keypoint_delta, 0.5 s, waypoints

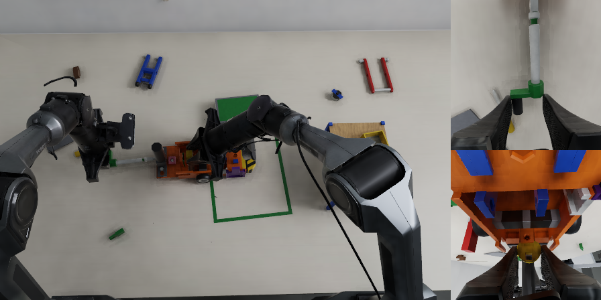R -72 793 340, -69 72 -6, 7 -1 -100, 30. L -276 802 338, -1 100 0, 8 1 -100, 39. Camera 850, 0 91 41, 100 0 0

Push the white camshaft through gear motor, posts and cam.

R502512502496494470492494529 L500500500497500539503500461
